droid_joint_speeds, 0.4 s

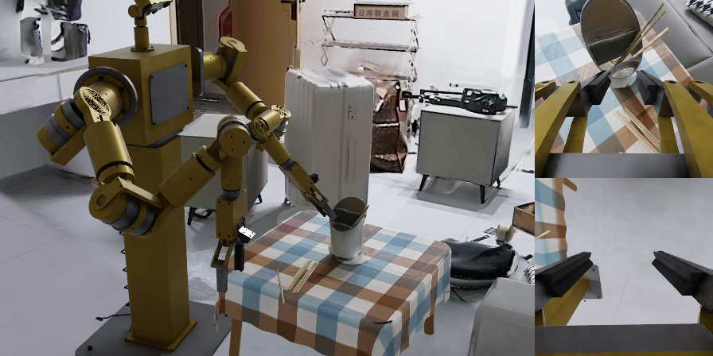R joints -49 41 85 -99 56 135 27, 424 -461 219, -3 0 -100, 2 -100 0, 91. L joints 25 102 -3 -66 -32 108 -134, 505 148 159, 53 30 -79, 66 -73 17, 42. Camera 934 -1617 943, -32 88 -34, 94 34 0

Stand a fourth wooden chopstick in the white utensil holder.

[0.00, 0.00, 0.00, 0.00, 0.00, 0.00, 0.00, 0.00, 0.00, 0.07, -0.55, 0.58, -0.35, -0.29, -0.39, 0.53]
